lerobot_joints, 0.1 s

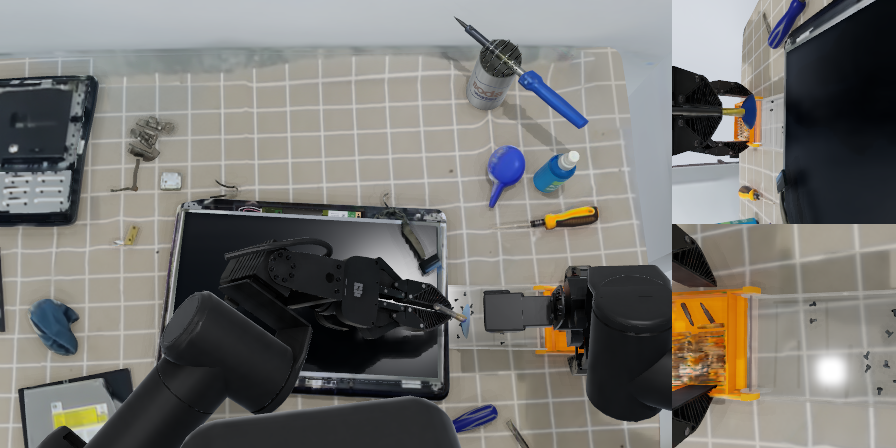R joints -35 -70 84 -130 10 67 46, 249 -334 4, -1 -14 -99, 100 -4 0, 87. L joints -4 14 -42 -117 159 -36 66, 255 -138 119, -11 -81 -57, 99 -11 -3, 8. Camera 135 -14 1109, 23 -1 -97, -3 -100 0
{"right_j1.pos": -35.2, "right_j2.pos": -70.2, "right_j3.pos": 83.9, "right_j4.pos": -130.1, "right_j5.pos": 10.1, "right_j6.pos": 67.3, "right_j7.pos": 46.2, "right_grip.pos": 80, "left_j1.pos": -3.5, "left_j2.pos": 14.4, "left_j3.pos": -42.2, "left_j4.pos": -116.7, "left_j5.pos": 158.8, "left_j6.pos": -35.7, "left_j7.pos": 66.2, "left_grip.pos": 7}

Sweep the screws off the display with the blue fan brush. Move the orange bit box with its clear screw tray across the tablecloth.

{"right_j1.pos": -35.2, "right_j2.pos": -70.2, "right_j3.pos": 83.9, "right_j4.pos": -130.1, "right_j5.pos": 10.1, "right_j6.pos": 67.3, "right_j7.pos": 46.2, "right_grip.pos": 60, "left_j1.pos": -3.5, "left_j2.pos": 16.8, "left_j3.pos": -40.1, "left_j4.pos": -120.9, "left_j5.pos": 160.1, "left_j6.pos": -37.3, "left_j7.pos": 68.5, "left_grip.pos": 0}
